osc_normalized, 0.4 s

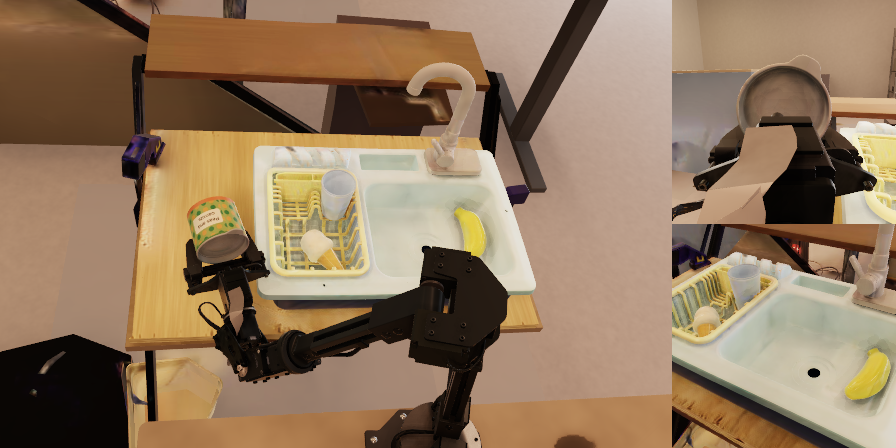R 213 280 106, 94 33 9, 33 -94 -2, 52. Camera -219 237 752, 59 -13 -80, -3 -99 14

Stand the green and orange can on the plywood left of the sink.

[-0.095, 0.162, -0.223, -0.027, 0.084, 0.031, -1.00]
